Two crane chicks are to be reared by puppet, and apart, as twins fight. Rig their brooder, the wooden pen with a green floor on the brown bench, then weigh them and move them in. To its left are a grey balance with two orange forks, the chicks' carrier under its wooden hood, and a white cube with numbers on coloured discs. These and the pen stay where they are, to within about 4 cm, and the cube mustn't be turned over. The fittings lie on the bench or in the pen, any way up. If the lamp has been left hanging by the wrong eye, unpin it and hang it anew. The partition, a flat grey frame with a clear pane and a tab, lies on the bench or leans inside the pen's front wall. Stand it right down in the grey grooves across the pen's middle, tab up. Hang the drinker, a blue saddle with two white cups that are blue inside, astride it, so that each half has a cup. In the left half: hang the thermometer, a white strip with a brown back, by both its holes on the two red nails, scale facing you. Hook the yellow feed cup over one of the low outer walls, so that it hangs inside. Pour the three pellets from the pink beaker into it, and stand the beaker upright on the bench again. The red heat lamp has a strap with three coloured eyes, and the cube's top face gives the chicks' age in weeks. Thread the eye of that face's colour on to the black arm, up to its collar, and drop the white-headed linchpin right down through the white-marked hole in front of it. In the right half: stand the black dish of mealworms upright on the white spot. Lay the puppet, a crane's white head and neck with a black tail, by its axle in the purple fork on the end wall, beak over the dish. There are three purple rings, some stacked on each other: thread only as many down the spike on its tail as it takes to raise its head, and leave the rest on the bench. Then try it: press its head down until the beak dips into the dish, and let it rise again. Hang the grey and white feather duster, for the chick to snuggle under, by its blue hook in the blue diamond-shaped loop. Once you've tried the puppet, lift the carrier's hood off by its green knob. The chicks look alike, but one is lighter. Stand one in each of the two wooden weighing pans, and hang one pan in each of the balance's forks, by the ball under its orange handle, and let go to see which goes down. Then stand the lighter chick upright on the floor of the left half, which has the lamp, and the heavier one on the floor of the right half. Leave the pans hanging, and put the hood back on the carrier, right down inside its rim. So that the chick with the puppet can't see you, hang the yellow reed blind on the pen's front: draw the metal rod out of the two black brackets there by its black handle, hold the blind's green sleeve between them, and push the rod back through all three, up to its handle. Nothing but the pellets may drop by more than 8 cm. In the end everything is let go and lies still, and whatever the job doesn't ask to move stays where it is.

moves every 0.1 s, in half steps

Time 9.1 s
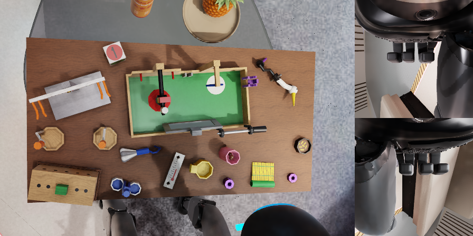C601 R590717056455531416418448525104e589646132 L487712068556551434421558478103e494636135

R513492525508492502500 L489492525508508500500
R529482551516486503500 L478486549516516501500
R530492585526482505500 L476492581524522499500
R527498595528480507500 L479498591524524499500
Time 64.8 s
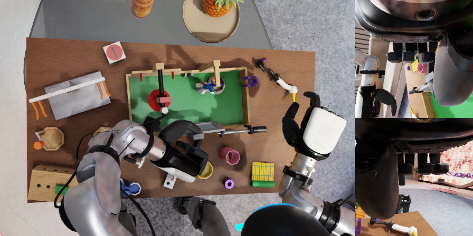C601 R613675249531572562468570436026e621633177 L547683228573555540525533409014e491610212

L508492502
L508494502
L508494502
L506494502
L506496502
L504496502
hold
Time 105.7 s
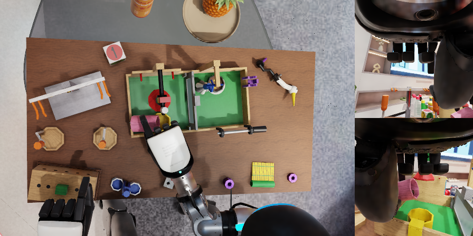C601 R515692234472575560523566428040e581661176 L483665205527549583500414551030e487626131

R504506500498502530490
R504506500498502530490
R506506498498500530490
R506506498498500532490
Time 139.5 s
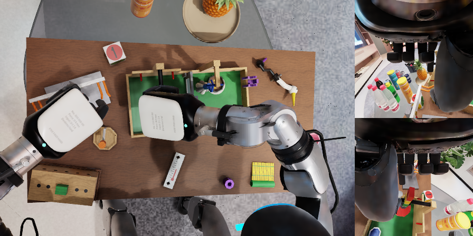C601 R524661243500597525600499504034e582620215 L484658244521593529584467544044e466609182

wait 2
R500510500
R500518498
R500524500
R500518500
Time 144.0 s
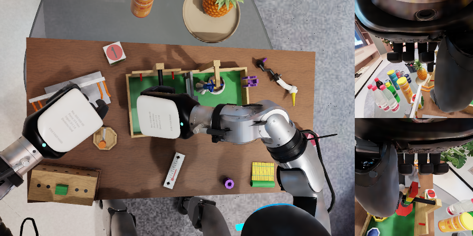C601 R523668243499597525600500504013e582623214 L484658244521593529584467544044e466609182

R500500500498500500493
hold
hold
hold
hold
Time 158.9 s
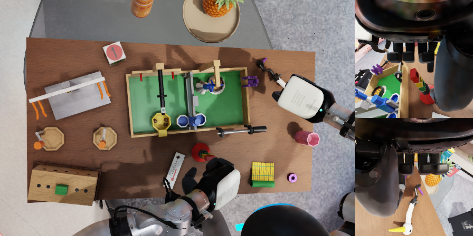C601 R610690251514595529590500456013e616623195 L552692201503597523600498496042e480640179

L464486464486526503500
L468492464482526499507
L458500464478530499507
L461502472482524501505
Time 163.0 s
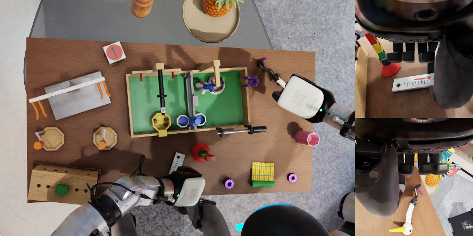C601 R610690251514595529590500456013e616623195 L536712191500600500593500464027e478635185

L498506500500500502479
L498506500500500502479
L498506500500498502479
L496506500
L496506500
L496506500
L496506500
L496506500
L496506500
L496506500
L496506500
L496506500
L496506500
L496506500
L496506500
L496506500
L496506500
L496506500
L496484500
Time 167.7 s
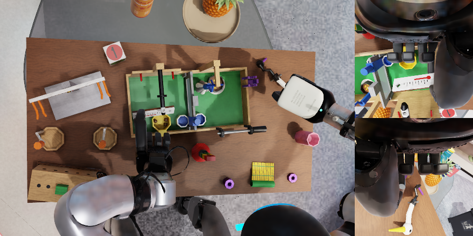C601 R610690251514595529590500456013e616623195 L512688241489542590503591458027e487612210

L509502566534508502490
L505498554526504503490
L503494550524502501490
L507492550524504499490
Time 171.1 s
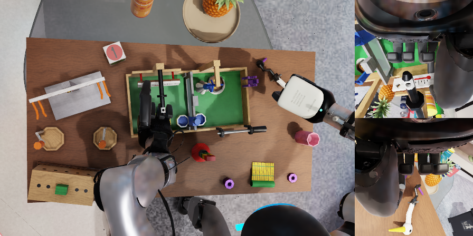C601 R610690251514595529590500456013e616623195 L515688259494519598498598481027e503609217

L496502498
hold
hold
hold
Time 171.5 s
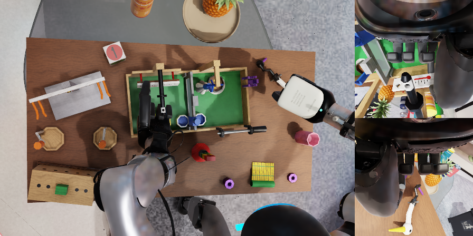C601 R610690251514595529590500456013e616623195 L514688259494520598498598480027e503609217

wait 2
L498500502
L498500504
L498500508
L499500510
L499500512
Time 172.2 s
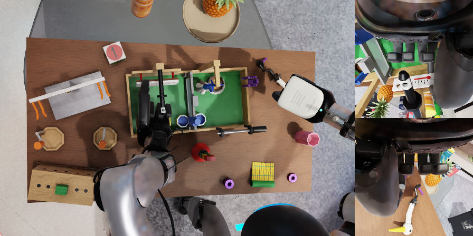C601 R610690251514595529590500456013e616623195 L514689259493520598498598480027e503609217

L499500512
L501500510
L502500506
hold
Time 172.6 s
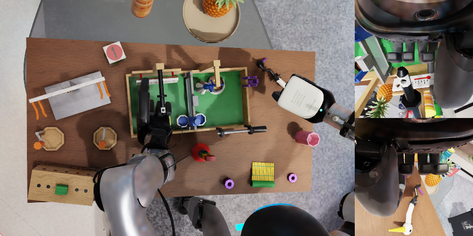C601 R610690251514595529590500456013e616623195 L514689260492520598499598480027e503609217

hold
hold
L500500508
L501500514
L501500516
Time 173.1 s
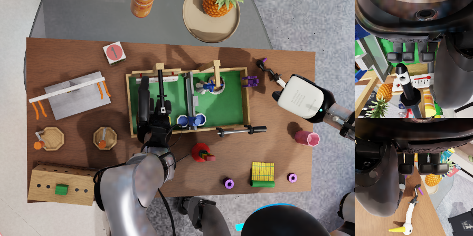C601 R610690251514595529590500456013e616623195 L514689262493520598499598480027e503609217

L501500518
L501498514
L500498508
L502498504
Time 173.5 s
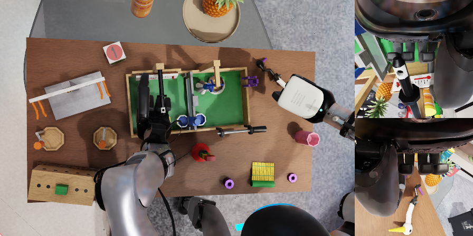C601 R610690251514595529590500456013e616623195 L514689263493520598498598480027e503609217

Le508496502
hold
hold
hold
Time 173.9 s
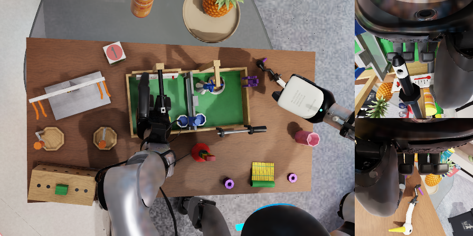C601 R610690251514595529590500456013e616623195 L514689264494520598498598480027e504609217

hold
hold
L500500500500500502524
L500500500500500502524
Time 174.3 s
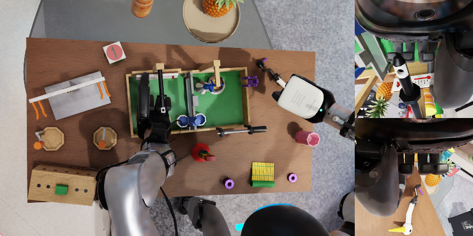C601 R610690251514595529590500456013e616623195 L514689264493520598498598480031e504609217

L500498500500500502517
L498500500500500500505
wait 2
L498502496
L498502498
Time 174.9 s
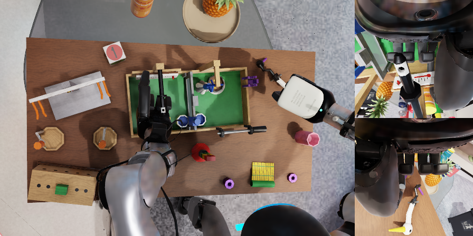C601 R610690251514595529590500456013e616623195 L514689264493519598498598480037e504609217

hold
L497500478
L494498458
L493496446
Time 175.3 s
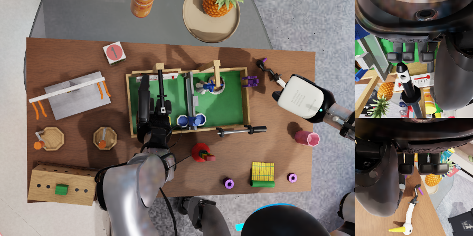C601 R610690251514595529590500456013e616623195 L514688260494519598499598481037e504608217

L491496440
L495494434488490495500
L500492426479482489500
L510488419471476481500
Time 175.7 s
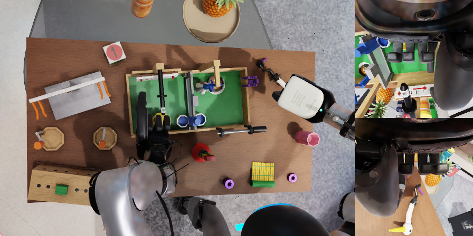C601 R610690251514595529590500456013e616623195 L512686250487526596503597475037e501606216

L518484419471474477500
L522482419469474476500e467472490
L528480420469474474500e467476488
L536474428473476471500
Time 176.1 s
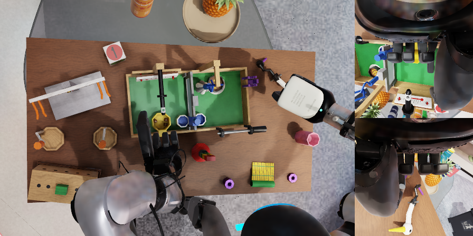C601 R610690251514595529590500456013e616623195 L514682237475543587522590462037e496600214

L541474430473476471500
L545474434470476469500
L547472438470476469500
L549470443472476469500
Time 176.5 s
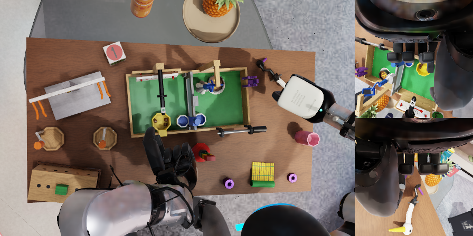C601 R610690251514595529590500456013e616623195 L520677228470560575542578454037e492594212

L553470445472476469500
L556470451474474467500
L558472457474474467500
L558474463476474467505
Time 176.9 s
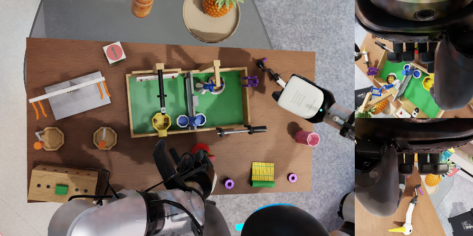C601 R610690251514595529590500456013e616623195 L527672220470574560562563453037e489590209

L560474467476476467505
L563478473476474467509
L565480475476474467509e490512499
L565486481478472467506e494520502
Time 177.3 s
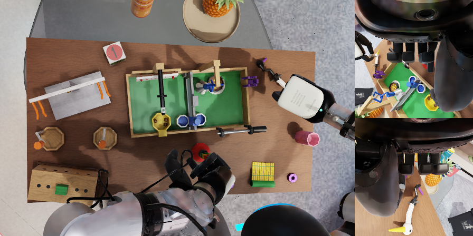C601 R610690251514595529590500456013e616623195 L536670215475587543579544457043e488591208

L567488487480470467500
L568496491482470469500
L566502491480470469500
L564512491480468469500
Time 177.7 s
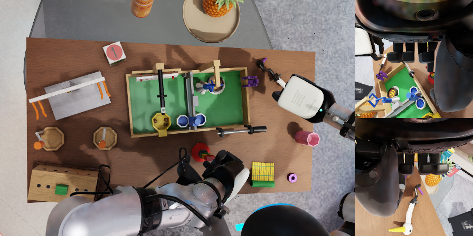C601 R610690251514595529590500456013e616623195 L545671212482594528592526470043e488595210

L562518493483466471500
L562526495485466473500
L560532495485466473500
L552534499489468475500
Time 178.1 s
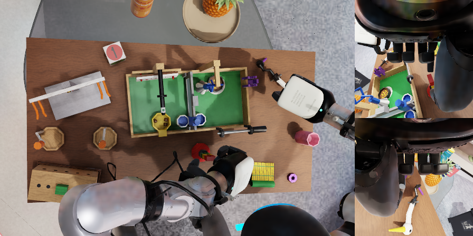C601 R610690251514595529590500456013e616623195 L553678210490599512599511489043e490604212

L542530504493472480500
L536522504497478484500
L528506507499488488500e502534498
L522504507501494490500e498526496
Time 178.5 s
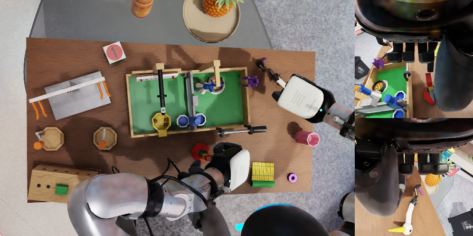C601 R610690251514595529590500456013e616623195 L555685209493600506600507502043e492612212

L524500507503500490500
L524502507503500490500
L524502503503500490500
L520502501502500492500
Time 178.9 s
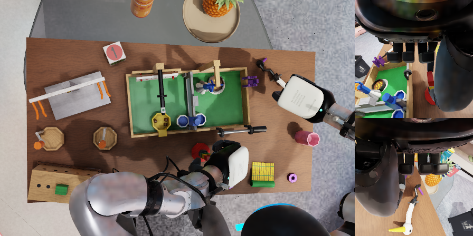C601 R610690251514595529590500456013e616623195 L556688210494600506600505504043e492614212

L520502499502502492500
L520504499502502492500
L520498497502502492500
L520492499502502492500
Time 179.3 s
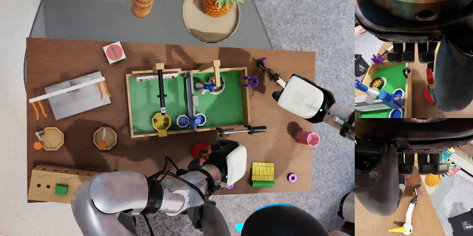C601 R610690251514595529590500456013e616623195 L556690210495600505600505505043e492616212

L520488499502502492500
L520488497502502492500
L520488495502504492500
L520486497502504492500
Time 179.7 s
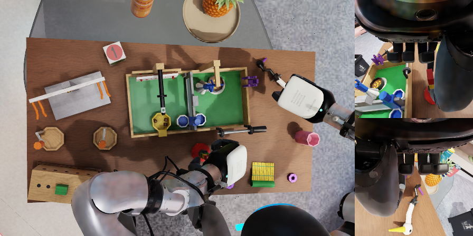C601 R610690251514595529590500456013e616623195 L557690210496600506600504505044e492616212

L516488497502504494500
L512490497
L508494500
L504498500
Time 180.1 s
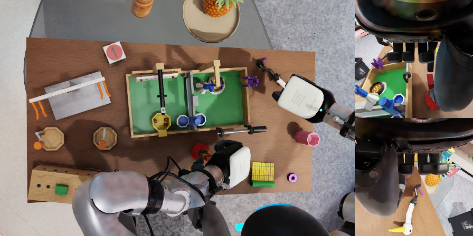C601 R610690251514595529590500456013e616623195 L559689210498600506600502504044e493616212

hold
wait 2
L500510502
L500520504
L498524506
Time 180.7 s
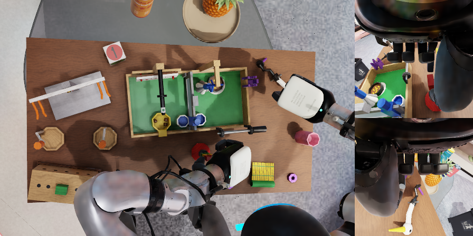C601 R610690251514595529590500456013e616623195 L560690210499600506600501504044e493617212

L494518504
L494516500
L496518500
L496520500500502500500
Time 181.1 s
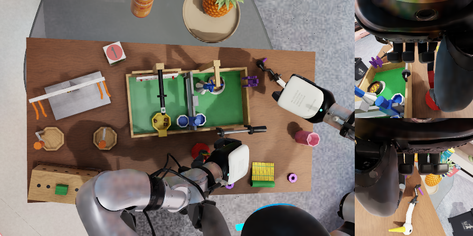C601 R610690251514595529590500456013e616623195 L559692211499600507600501504044e494618212

L496522502
L496518500
L494512498
L494508498
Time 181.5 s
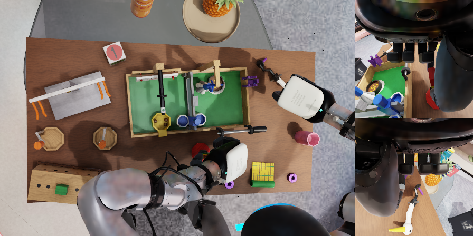C601 R610690251514595529590500456013e616623195 L560694211500600507600500503044e494620212

L496506498498500502460
L494506498498500502460
L494504496498500502481
L494504496498500502483
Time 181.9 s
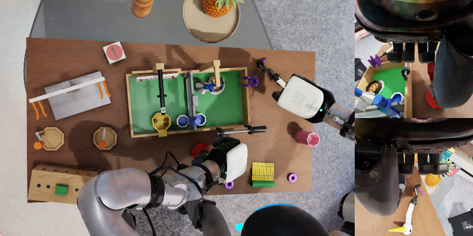C601 R610690251514595529590500456013e616623195 L560695212500600507600500503023e494620212

L494504496498500502483
L496504498498500502483
L496504498
L496504498
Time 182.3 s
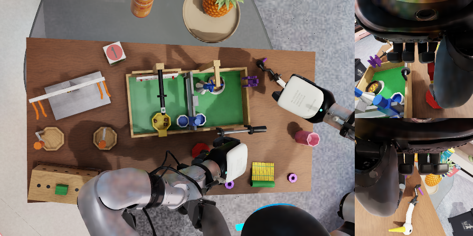C601 R610690251514595529590500456013e616623195 L560695212500600507600500502023e494619212

L496502498
L496502498
L496502498
L496502498
L496502498
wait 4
L498480500
L498458500
L494426506498498500490
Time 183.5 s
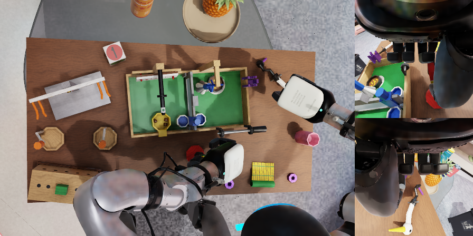C601 R610690251514595529590500456013e616623195 L555692211494600505600506503023e492616212

L499402516498498494490
L487388523496498494490
L475388521492498496490
L457400526492504494490
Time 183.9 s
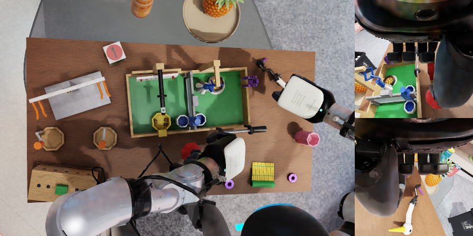C601 R610690251514595529590500456013e616623195 L548675216492600502599508506023e485603208

L444416533492508494490
L444456541496508492490
L452484546501508490490
L460500550505504490490
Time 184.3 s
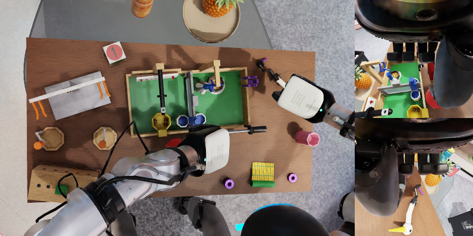C601 R610690251514595529590500456013e616623195 L537669221493600498600507501023e478597202

L461514554510502492490
L465522558510498492490
L475518553510496492490
L483512551510496492490
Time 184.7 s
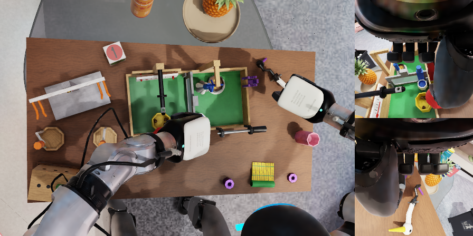C601 R610690251514595529590500456013e616623195 L529675227494600500600506502023e477598201

L490508547510494492490
L494508542510494492490e498518502
L498504538510494494490e498516500
L506492542512498491490
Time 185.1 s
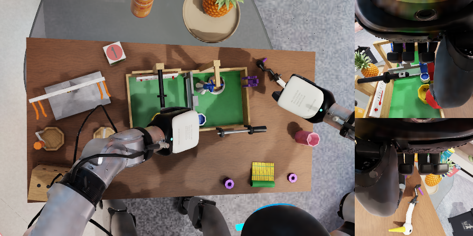C601 R610690251514595529590500456013e616623195 L525679230494600501600506505023e477601202

L514484545513498489490
L510488540510498492490
L510490536508498492490
L510490536508496492490
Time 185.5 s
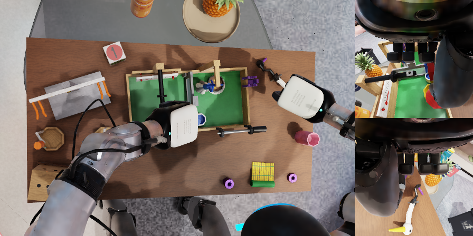C601 R610690251514595529590500456013e616623195 L525680234496600503600504505023e478602202

L510488536508496492490
L511488529508498494490
L511486525508498494490
L513486521508498492490
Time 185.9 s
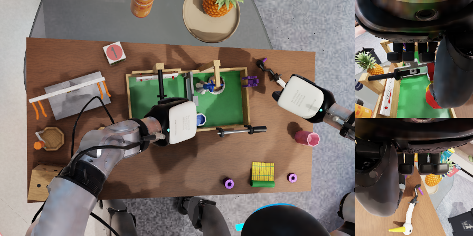C601 R610690251514595529590500456013e616623195 L524680235496600503600504506023e478602203

L513484521508498492490
L513484521508498494490
L513484521508498494490
L511486519506498494490
